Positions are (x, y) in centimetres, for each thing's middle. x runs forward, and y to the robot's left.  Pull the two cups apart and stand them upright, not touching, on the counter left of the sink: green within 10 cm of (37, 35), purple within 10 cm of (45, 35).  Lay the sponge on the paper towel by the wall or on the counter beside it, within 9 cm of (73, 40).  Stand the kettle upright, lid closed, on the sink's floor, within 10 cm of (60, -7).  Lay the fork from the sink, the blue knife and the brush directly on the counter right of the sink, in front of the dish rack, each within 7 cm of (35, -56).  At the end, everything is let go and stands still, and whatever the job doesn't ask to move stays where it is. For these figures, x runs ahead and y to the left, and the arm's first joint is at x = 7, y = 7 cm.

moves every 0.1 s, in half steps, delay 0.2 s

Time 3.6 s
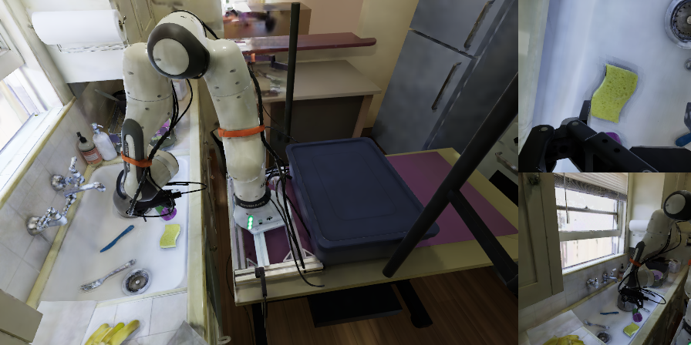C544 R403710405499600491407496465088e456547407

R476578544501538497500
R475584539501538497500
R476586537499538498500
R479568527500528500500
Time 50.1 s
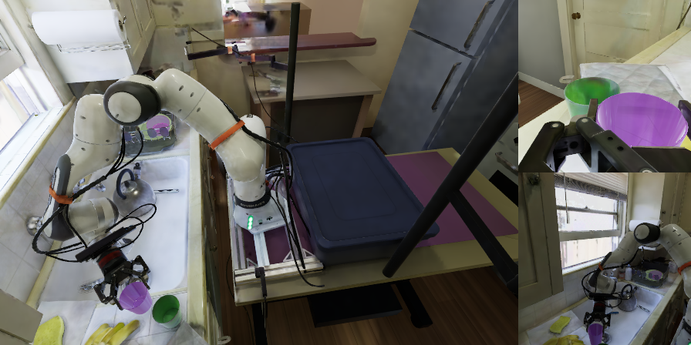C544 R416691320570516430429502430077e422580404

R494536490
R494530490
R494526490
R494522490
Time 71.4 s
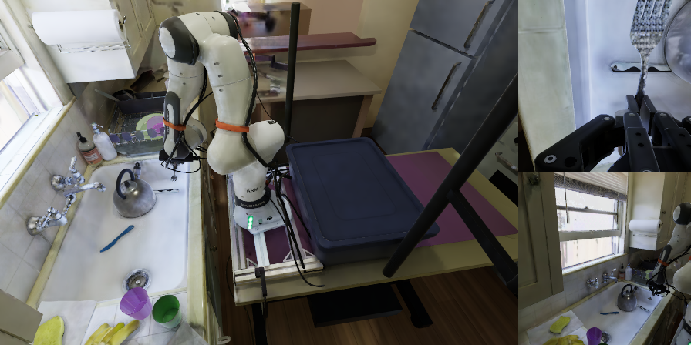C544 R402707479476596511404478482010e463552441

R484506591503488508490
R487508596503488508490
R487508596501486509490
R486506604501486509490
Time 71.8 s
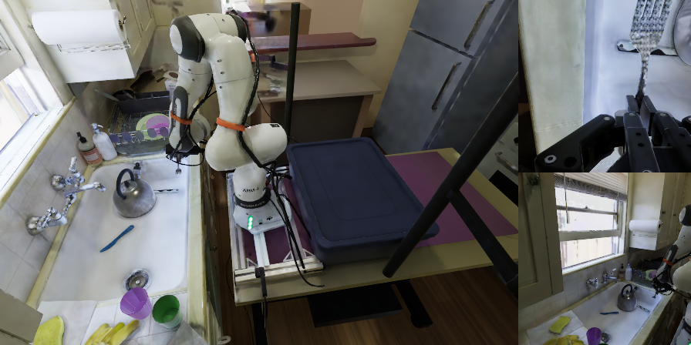C544 R403707490474596511406477475010e469554448

R485506592501490509490e544538565
R487506598499490510490
R484506598499490510490
R485502607499490513490
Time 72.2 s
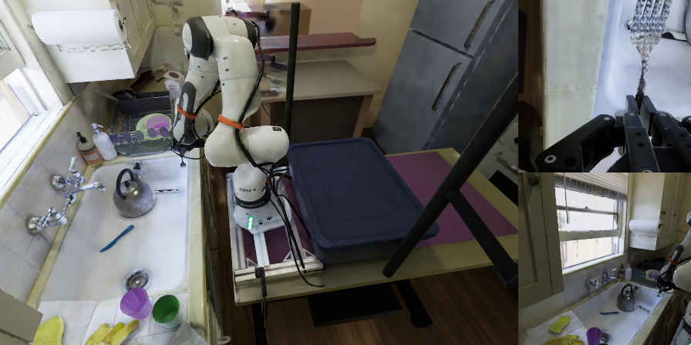C544 R405707502472595511408476468010e475557456

R485502595500494512490
R488504600499496513490e552550559
R487504603498496511490
R488502612496494512490
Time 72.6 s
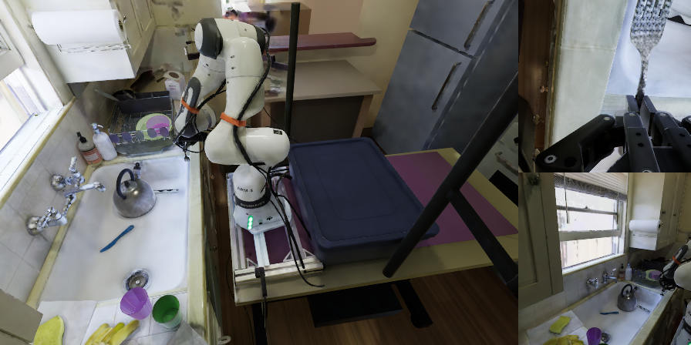C544 R406707513469595509411475463010e482561462

R487500598498496511490
R488500605499498513490
R488500607497498514490
R489500616497496514490
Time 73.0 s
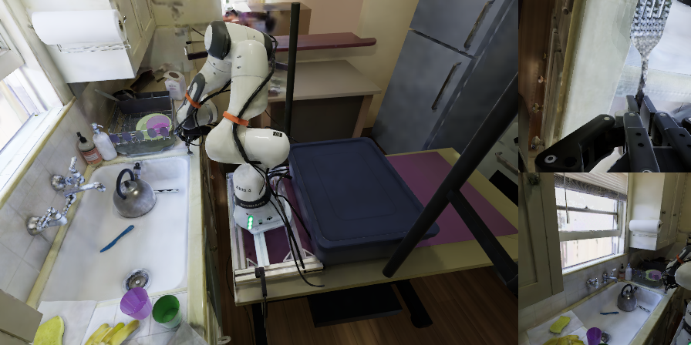C544 R407707524468594507413473459010e487566467

R489498602499498513490
R488498607498498511490
R485498611496498512490
R482494621495496510490
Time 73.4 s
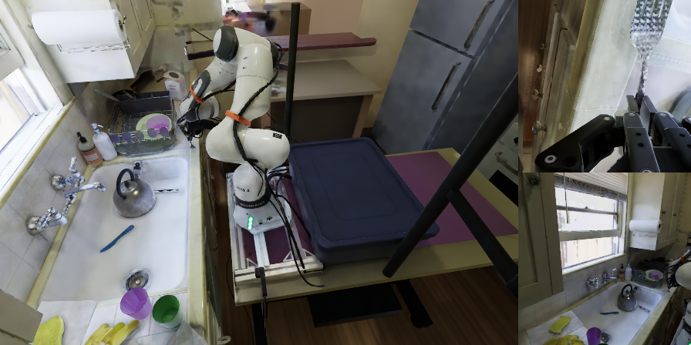C544 R408707536465594505415471456010e492572472

R484494605496498512490
R480494607496498509490
R476496600495498508490e495568537
R475496592495498508490
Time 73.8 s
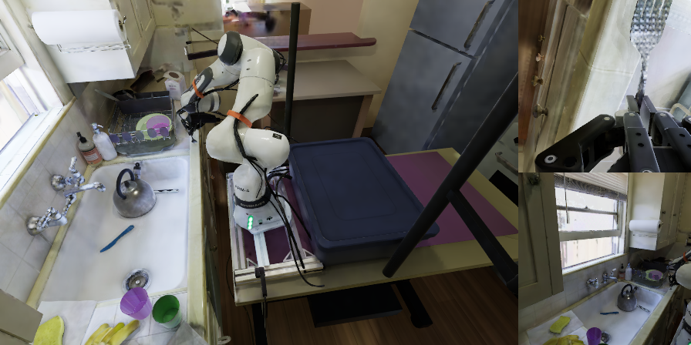C544 R407706547464593502417469453010e494578477

R473504588496498505490
R474512578
R477518569498500504490
R484528557
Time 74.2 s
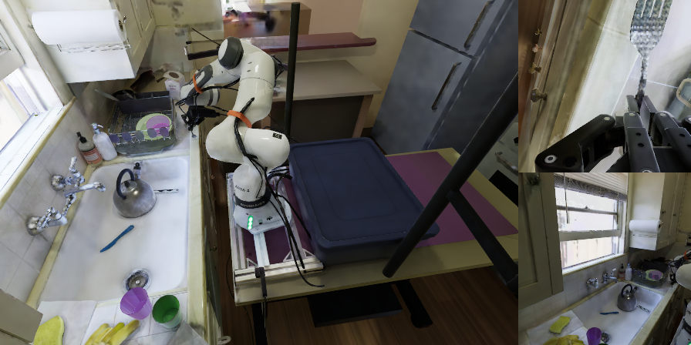C544 R404705556464593498419467450010e493584480

R493532549
R500534545
R502532541
R504530540
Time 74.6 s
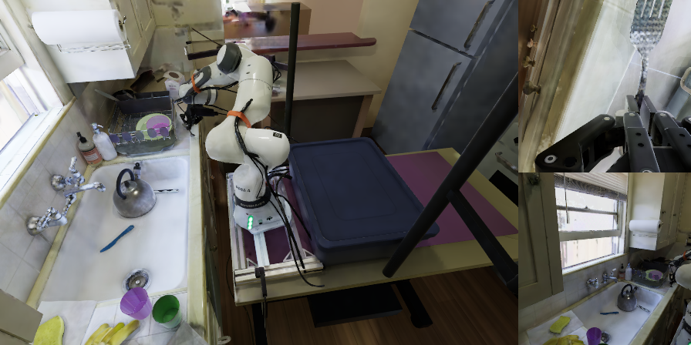C544 R401707559463593496421466449010e491590482

R504528540
R506526539
R508520538
R508514535
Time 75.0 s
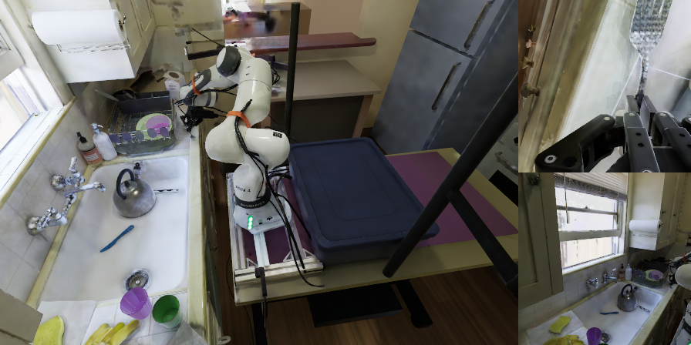C544 R400710560462593495421465449010e490593483

R510510534
R510508534
R508508528
R506508520
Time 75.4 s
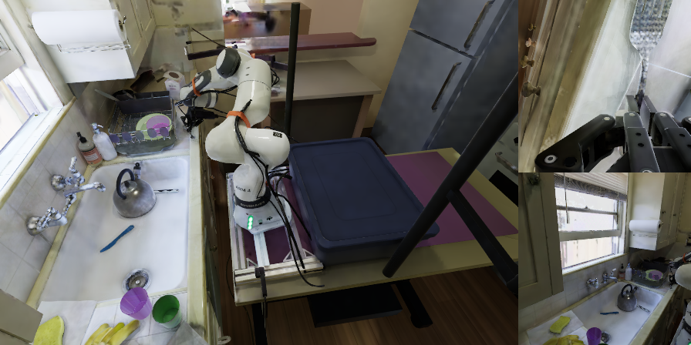C544 R400711562462592496421465450010e490594484

R501506509
R499504503
R502504499
R503504498
